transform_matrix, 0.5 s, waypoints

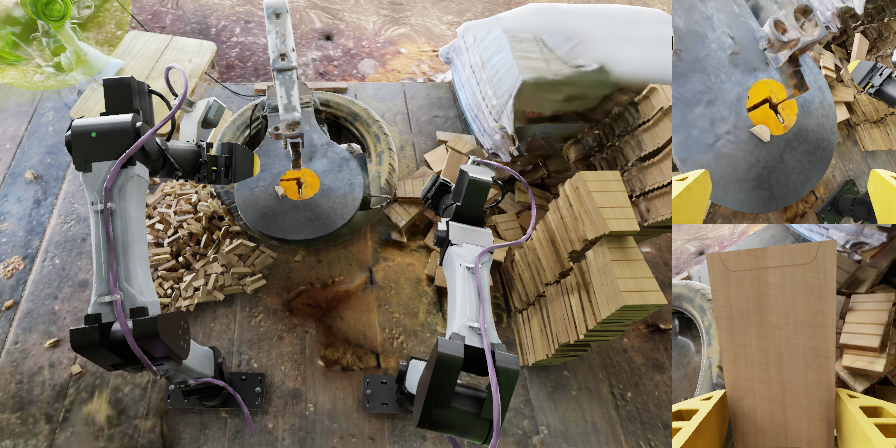R 375 -272 216, 81 -12 -57, -34 -89 -30, 53. L 307 133 373, 41 -68 -61, -40 -73 55, 81. Camera -121 -29 928, 50 -1 -87, 2 -100 2
right matrix: 0.476 -0.338 0.811 0.375 -0.434 -0.893 -0.118 -0.272 0.764 -0.296 -0.572 0.216; gripper: 0.053
left matrix: 0.821 -0.397 0.411 0.307 -0.015 -0.734 -0.679 0.133 0.571 0.550 -0.609 0.373; gripper: 0.081

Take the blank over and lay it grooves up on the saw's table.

right matrix: 0.261 -0.092 0.961 0.395 -0.600 -0.795 0.086 -0.220 0.756 -0.599 -0.263 0.314; gripper: 0.046
left matrix: 0.813 -0.523 0.256 0.293 0.008 -0.430 -0.903 0.062 0.582 0.736 -0.345 0.467; gripper: 0.082
